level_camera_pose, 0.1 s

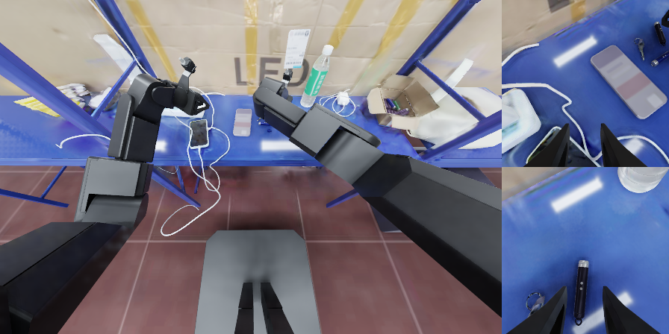R 118 398 501, 31 81 50, 85 0 -53, 32. L -168 328 439, 46 67 58, 79 0 -62, 28. Base. Camera 446, 0 87 49, 100 0 0
R529600375531581550585500447032 L458582360546567558579500438028 B500500500

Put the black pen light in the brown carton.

R529601376531581550585500447032
